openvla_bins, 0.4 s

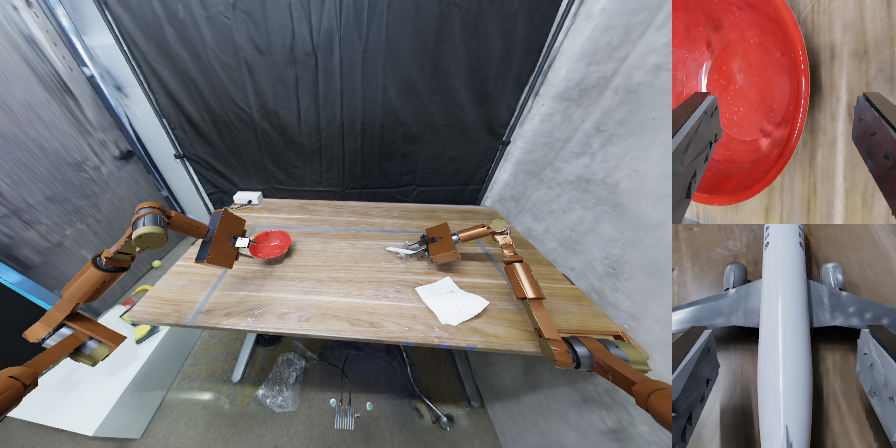R 307 108 755, -76 36 54, 25 -61 76, 40. L -287 88 637, 38 40 83, -7 91 -40, 40. Base. Camera 579, 0 -79 -62

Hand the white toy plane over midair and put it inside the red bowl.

127 131 130 127 128 128 25 128 128 128 128 128 128 120 128 128 128
